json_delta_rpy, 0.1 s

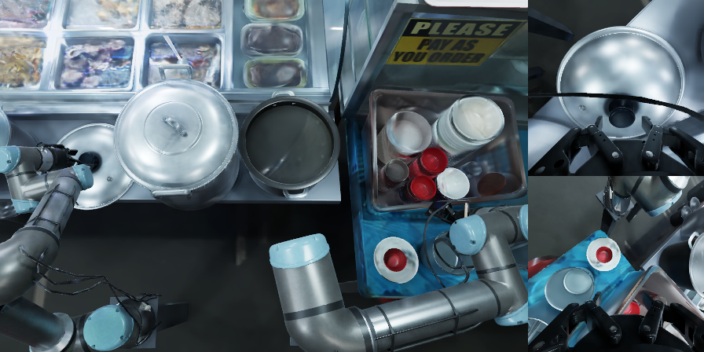R 268 -633 241, 18 21 -96, 64 71 27, 84. L 548 498 35, 32 -27 -91, 64 77 0, 80. Camera 81 -122 1308, 30 -1 -95, -2 -100 1

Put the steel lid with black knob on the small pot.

{"right": {"position": {"x": 2.8, "y": -1.8, "z": 0.6}, "rotation": {"roll": 0.2, "pitch": -0.2, "yaw": 0.2}, "grip": 0.97}, "left": {"position": {"x": 0.2, "y": -0.3, "z": -1.1}}}
